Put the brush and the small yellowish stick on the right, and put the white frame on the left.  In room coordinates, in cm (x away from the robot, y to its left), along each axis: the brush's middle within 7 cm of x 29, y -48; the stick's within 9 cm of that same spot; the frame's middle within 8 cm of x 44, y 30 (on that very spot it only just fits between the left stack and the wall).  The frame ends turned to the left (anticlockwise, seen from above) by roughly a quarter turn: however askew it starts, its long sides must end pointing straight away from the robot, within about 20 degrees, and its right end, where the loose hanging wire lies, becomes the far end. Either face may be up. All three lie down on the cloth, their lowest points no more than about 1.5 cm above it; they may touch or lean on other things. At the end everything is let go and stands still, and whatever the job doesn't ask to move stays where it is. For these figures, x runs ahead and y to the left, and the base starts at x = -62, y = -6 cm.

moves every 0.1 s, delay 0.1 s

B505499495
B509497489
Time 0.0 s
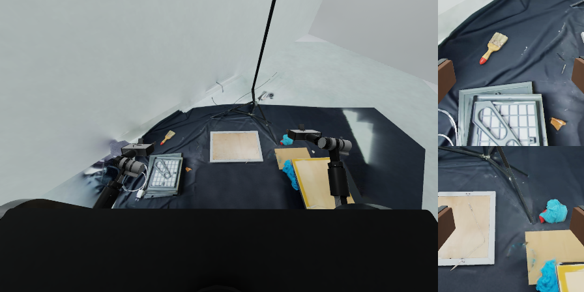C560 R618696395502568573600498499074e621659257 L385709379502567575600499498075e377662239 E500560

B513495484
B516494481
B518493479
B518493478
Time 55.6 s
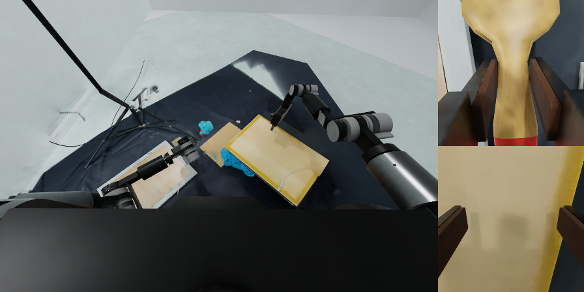C560 R592703407499600500564500577058e603604327 L444720370480592533581497558020e398649287 E500560

L509503498500504503490e502495508
L505502499500502502490e502497505
L502500500e501499502
hold
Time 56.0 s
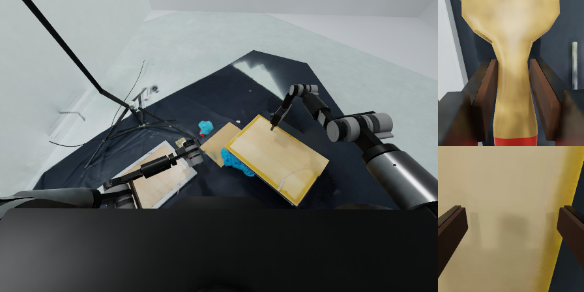C560 R592703407499600500564500577058e603604327 L447721369478592534584500555020e399648290 E500560

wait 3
L501504500
L501508500
L501508499
L501507499e509505490
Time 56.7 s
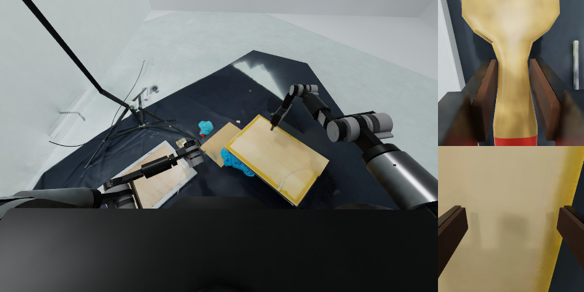C560 R592703407499600500564500577058e603604327 L447723369478592534584500555020e400648289 E500560

L501507500e510506489
L501507498
L500505499
L500505500
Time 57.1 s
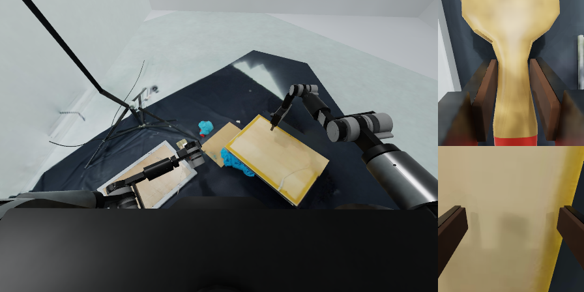C560 R592703407499600500564500577058e603604327 L448725369478592534584500555020e402649287 E500560

L501505500
L501504499
L500503499
L500502500e504502495
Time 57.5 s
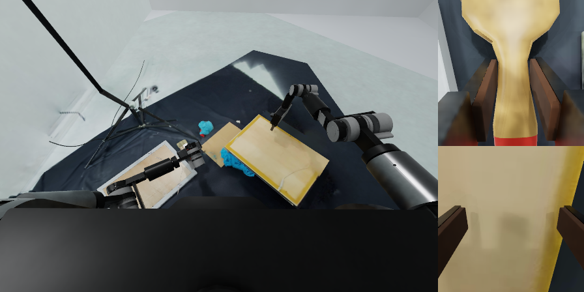C560 R592703407499600500564500577058e603604327 L448727369478592534584500555020e402649286 E500560

L500503500e505502495
L500504499
L500503500
L500502500
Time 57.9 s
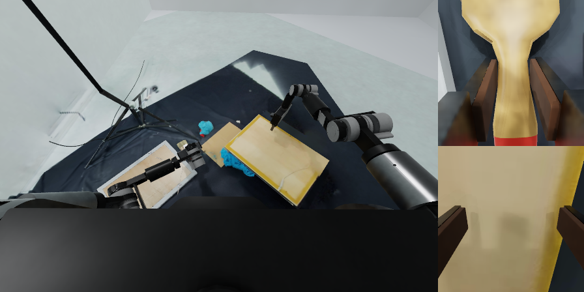C560 R592703407499600500564500577058e603604327 L448728369478592534584500555020e404649285 E500560

L500502500
L500503500
L500503500
L500503500
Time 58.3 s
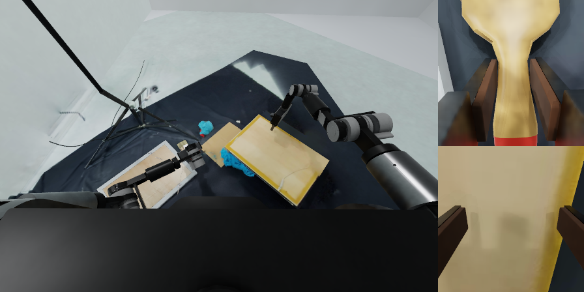C560 R592703407499600500564500577058e603604327 L448729369478592534584500555020e404649285 E500560

L500503500
L500502500
L500502500
L500503500
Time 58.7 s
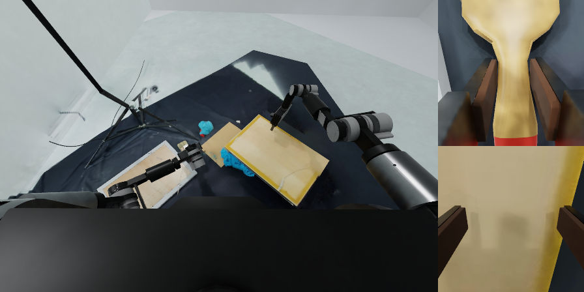C560 R592703407499600500564500577058e603604327 L448730369478592534584500555020e404649285 E500560

L499502500
hold
hold
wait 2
L500500500500500500520
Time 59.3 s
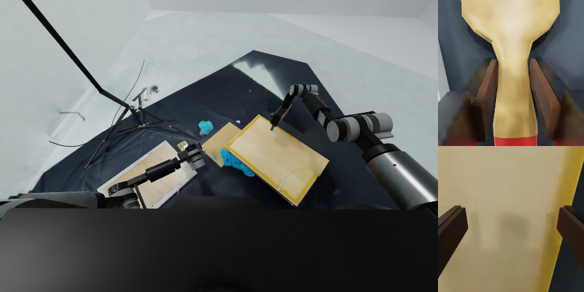C560 R592703407499600500564500577058e603604327 L448730369478591534584500555020e404649285 E500560

L500500500500500500520
L500501500500500500511
hold
hold
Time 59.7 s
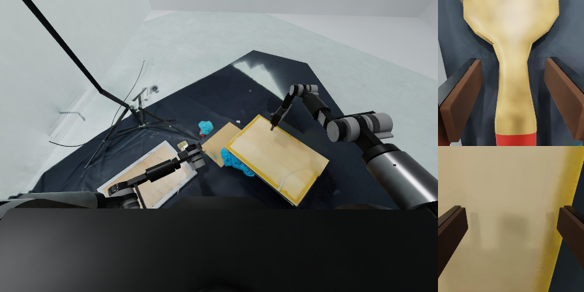C560 R592703407499600500564500577058e603604327 L448730369478592534584500555039e404649285 E500560

hold
L500493500
L500485500
L501470500500500500518
L501457500500501500518
L501453501500501500505
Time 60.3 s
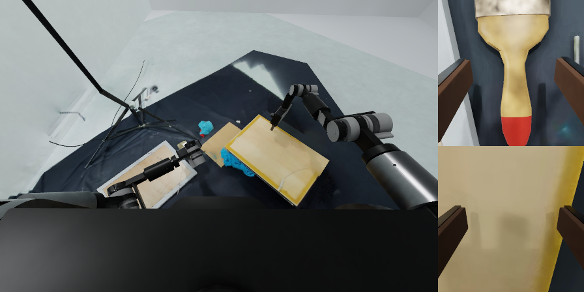C560 R592703407499600500564500577058e603604327 L448720368478592533584500555055e403649286 E500560

L501453502
L501474502
L501495501
hold
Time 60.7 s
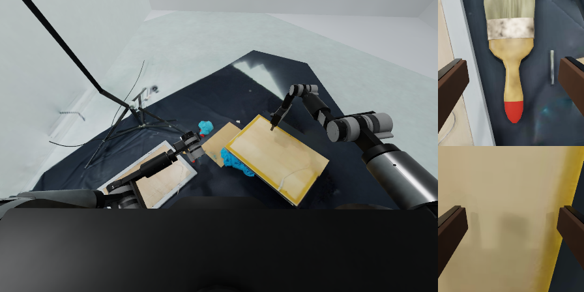C560 R592703407499600500564500577058e603604327 L448705369478591534584500555057e402648288 E500560

hold
B500506506
B500510511
B499515516
B498519518
B498520520
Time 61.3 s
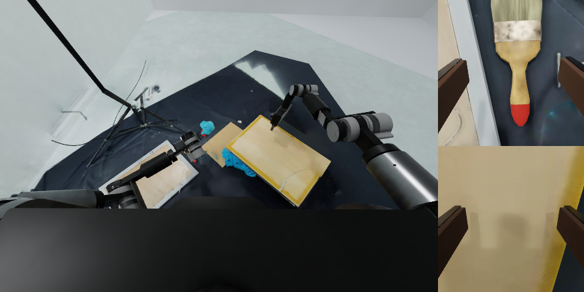C560 R592703407499600500564500577058e603604327 L448706369478591534584500554057e402648288 E500560

B498521521
B498521521
B498520522
B498520522
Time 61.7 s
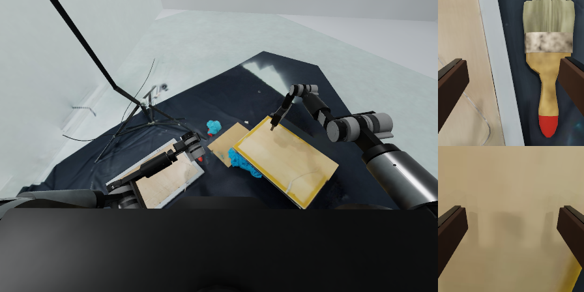C560 R592703407499600500564500577058e603604327 L448706369478591534584500554057e402648288 E500560

B498520522
B498520522
B498520522
B498520521
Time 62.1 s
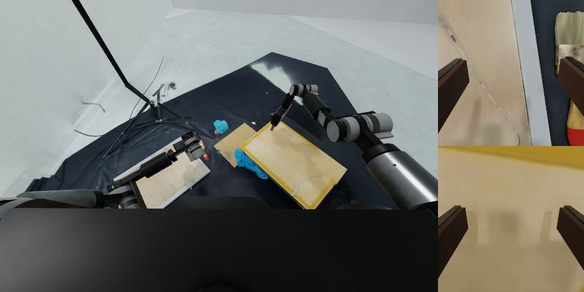C560 R592703407499600500564500577058e603604327 L448706369478592534584500554057e402648288 E500560

B498521521
B499521521
B499521522
B499521522
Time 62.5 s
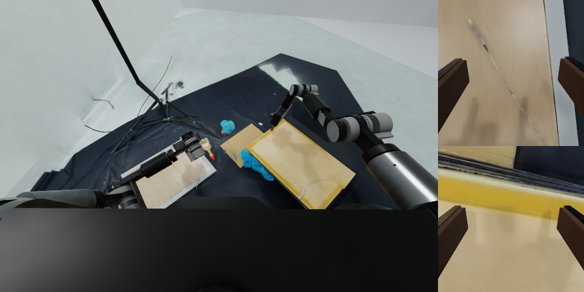C560 R592703407499600500564500577058e603604327 L448706369478592534584500554057e402648288 E500560

B498520522
B498520522
B498520521
B498520521
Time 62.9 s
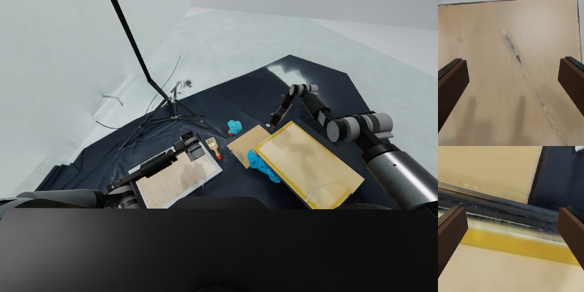C560 R592703407499600500564500577058e603604327 L448706369478591534584500554057e402648288 E500560

B498520521
B498520521
B499520522
B499520522
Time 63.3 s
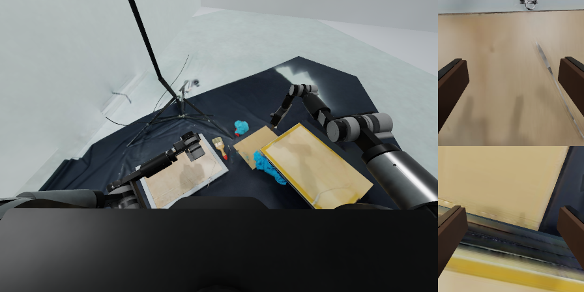C560 R592703407499600500564500577058e603604327 L448706369478592534584500554057e402648288 E500560

B499521522
B498521522
B498521521
B498521521
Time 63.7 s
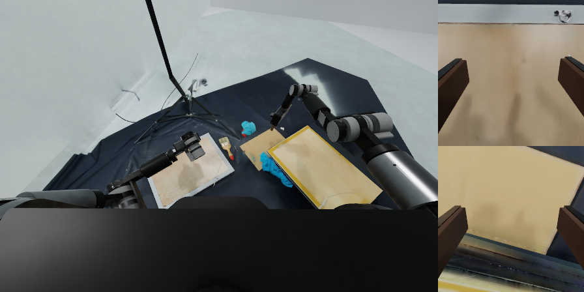C560 R592703407499600500564500577058e603604327 L448706369478592534584500554057e402648288 E500560

B498520521
B499520522
B499520522
B499520522
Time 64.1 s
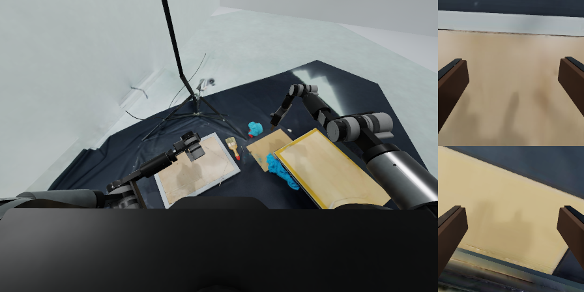C560 R592703407499600500564500577058e603604327 L448706369478592534584500554057e402648288 E500560

B499520522
B498520521
B498520521
B498520521
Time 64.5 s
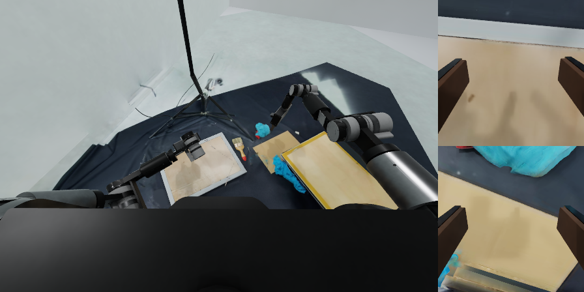C560 R592703407499600500564500577058e603604327 L448706369478592534584500554057e402648288 E500560

B499521522
B499521522
B499521522
B499521522
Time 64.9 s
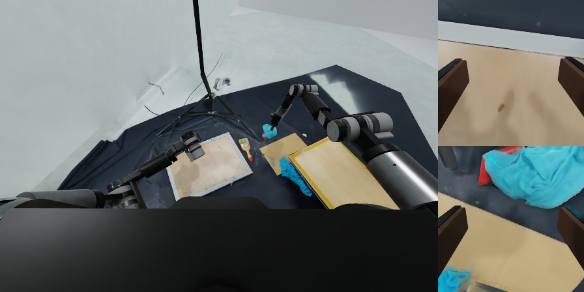C560 R592703407499600500564500577058e603604327 L448706369478592534584500554057e402648288 E500560

B498520522
B498520521
B498520522
B499520521
